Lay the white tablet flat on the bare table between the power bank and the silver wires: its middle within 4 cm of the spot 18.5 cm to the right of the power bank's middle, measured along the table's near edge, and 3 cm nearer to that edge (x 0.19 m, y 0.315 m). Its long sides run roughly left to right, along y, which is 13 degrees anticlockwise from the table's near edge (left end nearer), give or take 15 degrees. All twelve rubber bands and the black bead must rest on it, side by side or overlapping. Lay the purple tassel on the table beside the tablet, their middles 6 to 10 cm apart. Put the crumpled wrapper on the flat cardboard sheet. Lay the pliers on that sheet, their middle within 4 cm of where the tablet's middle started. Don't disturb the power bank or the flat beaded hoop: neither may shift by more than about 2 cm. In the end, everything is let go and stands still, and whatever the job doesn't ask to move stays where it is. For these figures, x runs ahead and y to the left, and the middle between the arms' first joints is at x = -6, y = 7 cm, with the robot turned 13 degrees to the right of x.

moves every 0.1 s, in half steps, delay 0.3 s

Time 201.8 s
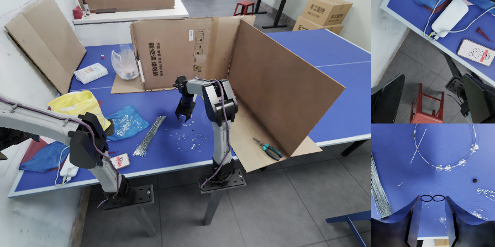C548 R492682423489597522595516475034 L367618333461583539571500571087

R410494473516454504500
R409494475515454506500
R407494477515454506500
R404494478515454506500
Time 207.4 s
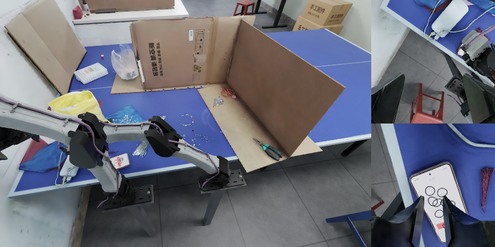C548 R396685353451587500498499600026 L367618333461583539571500571087

R503518503
R503518503
R503518503
R504518501
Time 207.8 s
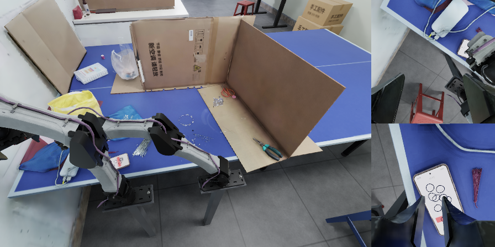C548 R395678353446584500498499600024 L367618333461583539571500571087

R504518501
R504518501
R504518501
R504516501
R502516500
R509516514499504496500
R525516551498512491500
R555518609497526487500
R596520670496540483500
R644516722495556478500
R681486741494568482500
R627448663499548496500
R646440649501550496500
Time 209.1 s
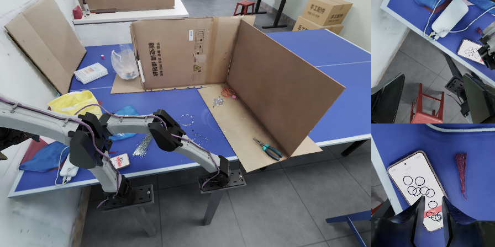C548 R404686368455589504511501599024 L367618333461583539571500571087

R683454634498554491500
R748474637489568483500
R693476606492554488500
R704476588492556488500
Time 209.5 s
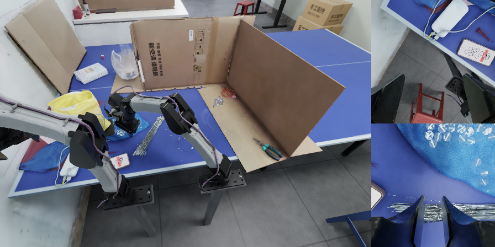C548 R429686401466593514542501591024 L367618333461583539571500571087

R706480549492554488500
R731484520487560487500
R734482517488564489500
R702480503492558492500
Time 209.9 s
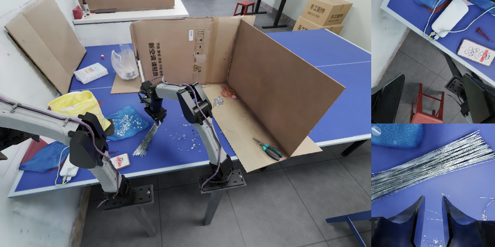C548 R460686420479596518568501573024 L367618333461583539571500571087

R650482481492542492500
R590484474495524495500
R545482475497512497500
R523480481
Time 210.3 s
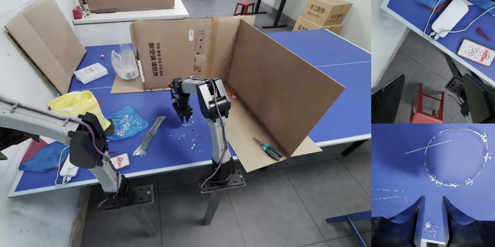C548 R499687425492599514590501544024 L367618333461583539571500571087

R516480483
R514480483
R514480483
R514480483
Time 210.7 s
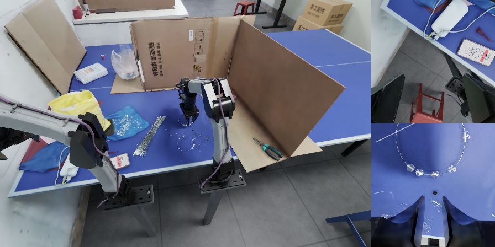C548 R505688424494599513593501538024 L367618333461583539571500571087

R513480487
R510488492
R507498495
R507504497
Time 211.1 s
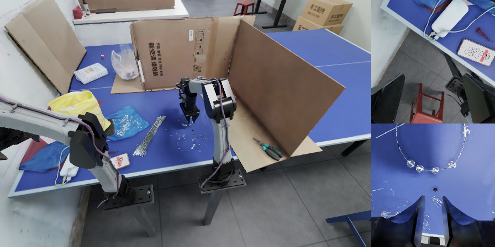C548 R506686423494599513593501537024 L367618333461583539571500571087

R504504499
hold
hold
hold
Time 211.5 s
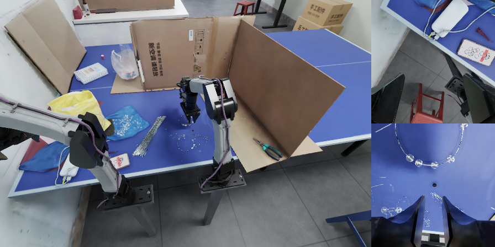C548 R507685422494599513593501537024 L367618333461583539571500571087

hold
R502530492491498496500
R503556486483498492500
R506570481478498491500
R507580479476500490500
R505568479479498491500
R504554482483498494500
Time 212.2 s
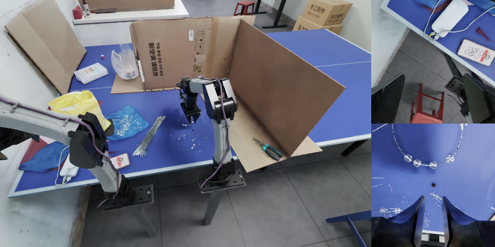C548 R507687421495599511593500537024 L367618333461583539571500571087

R503542488487498495500
R502538490489498495500
R500532492491498496500
R499528494493498496500
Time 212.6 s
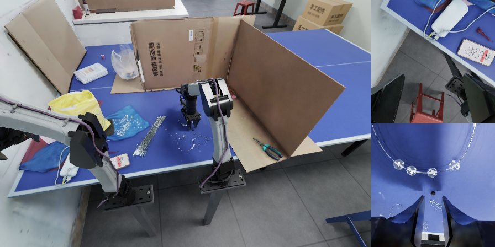C548 R508694419499600502593500537024 L367618333461583539571500571087

R499524494492498498495
R499524494494498499495
R499524494494498499492
R499524494494498499492
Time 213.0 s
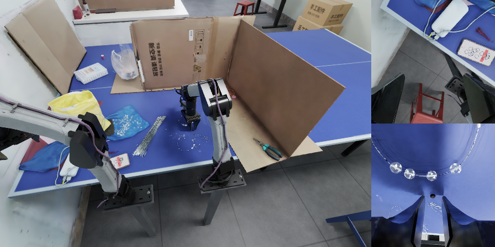C548 R508696418500600501593500537023 L367618333461583539571500571087

R499522496494500499492
R496514499496500499494
R496512499498500500495
R496510499498500502495
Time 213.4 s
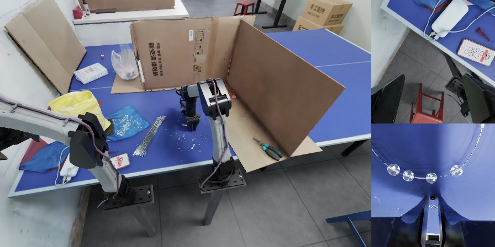C548 R509697418501600499593500537013 L367618333461583539571500571087

R494510499498500502495
R494510499498500502495
R494510499497500503495
R496510499497500503506
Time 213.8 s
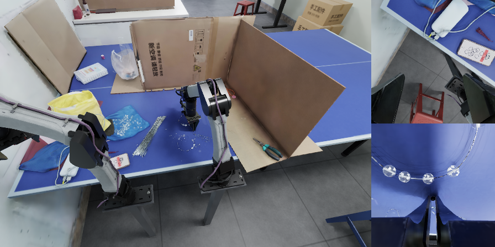C548 R510697418502600499593498537006 L367618333461583539571500571087

R493502503499500504500
R491492504503500505500
R488476509509500506500
R486460515514500509500
R484432523522500513500
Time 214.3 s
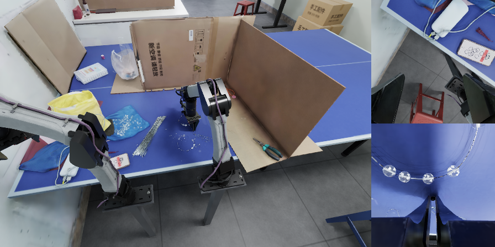C548 R510697418502600499593498537006 L367618333461583539571500571087

R483402529531500515500
R483406529531500515500
R485424521524500514500
R489454514514500509500
R491468510510500509500
R490468508510500509500
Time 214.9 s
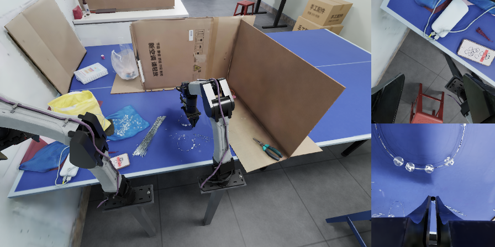C548 R509690420499600508593498537006 L367618333461583539571500571087

R490470508510500509500
R490470508509498506500
R492474508509500506500
R495486505505500505500
R495494503
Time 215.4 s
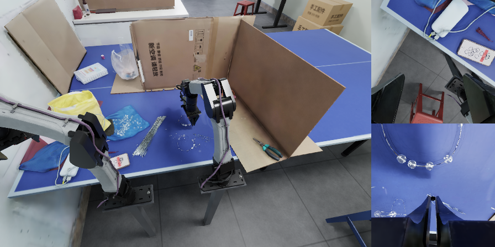C548 R508688421498599510593498537006 L367618333461583539571500571087

hold
hold
hold
hold
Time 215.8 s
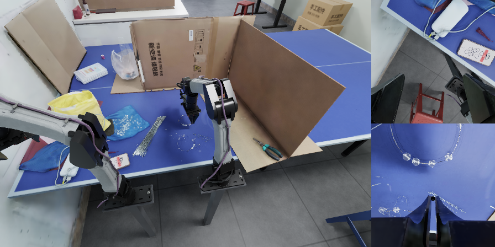C548 R507685421495599513593500537006 L367618333461583539571500571087

R494500499500498500500
R488498499502496500500
R461492493506488501500
R433486487511480505500
R412482482513474507500
R410482481515476507500
R414486482512478509500
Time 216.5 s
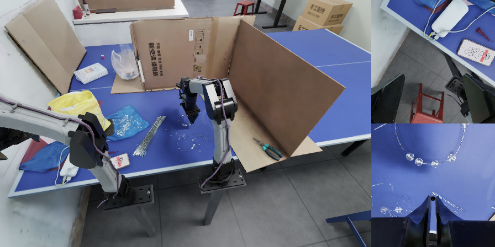C548 R505685421495599513592500539006 L367618333461583539571500571087

R414490482512478509500
R412492480512478509500
R408492479512478509500
R408492479512478511500
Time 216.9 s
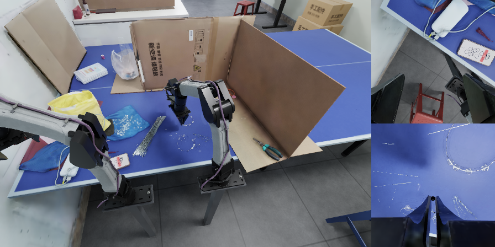C548 R491682416489598518585500553006 L367618333461583539571500571087

R408494479510478510500
R408494481510480510500
R404494482510480510500
R399494483509478512500
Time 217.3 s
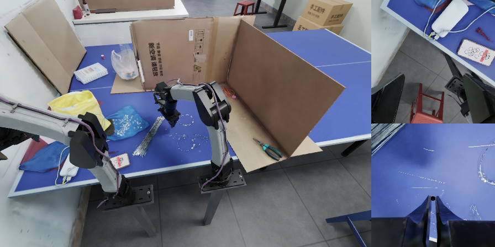C548 R478682411483596520577501564006 L367618333461583539571500571087

R397502483510478510500
R400510479508478510500
R401516475506478508500
R401516473506478508500
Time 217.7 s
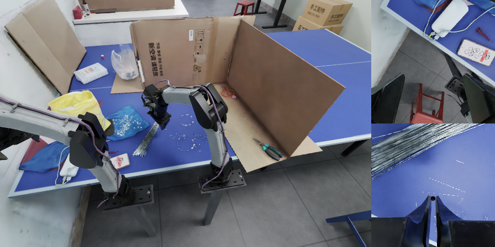C548 R465679405475594522568501573006 L367618333461583539571500571087

R400514473506478508500
R400514471506478508500
R400514469506478508500
R403516467506478510500
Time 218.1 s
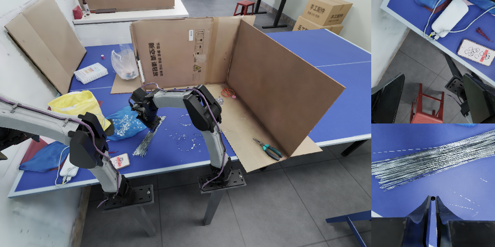C548 R452679399469593521558501581006 L367618333461583539571500571087

R403516465506476510500
R404516464506476510500
R402516461506476510500
R403516457506474510500
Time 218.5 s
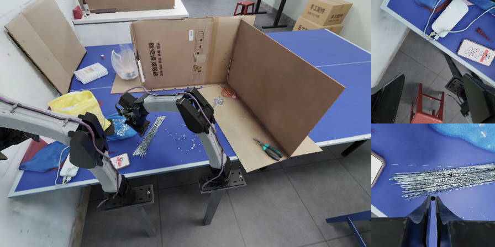C548 R439679392463591519548501588006 L367618333461583539571500571087

R404516455506474508500
R404518453506474508500
R406518452506474508500
R411522449505474507500
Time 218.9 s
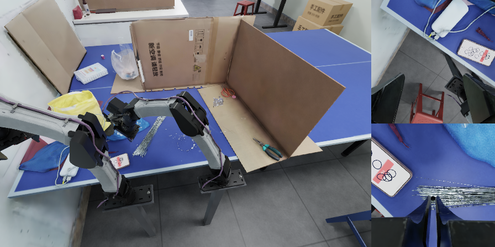C548 R427679384457589516538502593006 L367618333461583539571500571087

R412522447505474507500
R414526445505474507500
R417528442505472505500
R419534440503472505500
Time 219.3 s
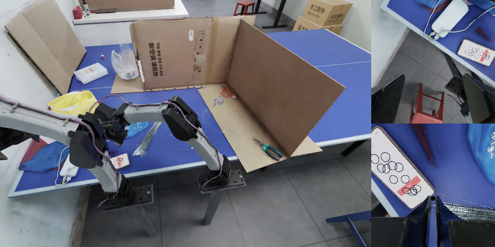C548 R415678375451586512526501597006 L367618333461583539571500571087

R425536442503474503500
R448538457502480498500
R461544462503482497500
R466546468501484496500
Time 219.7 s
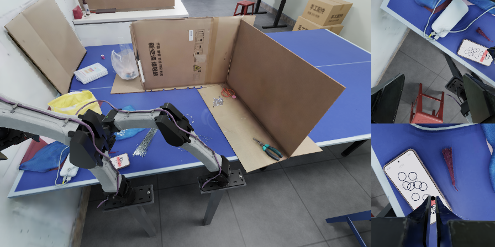C548 R402678366445583507514500599006 L367618333461583539571500571087

R466546470501486496500
R468546468501486496500
R476544472501488494500
R481546475501490494500
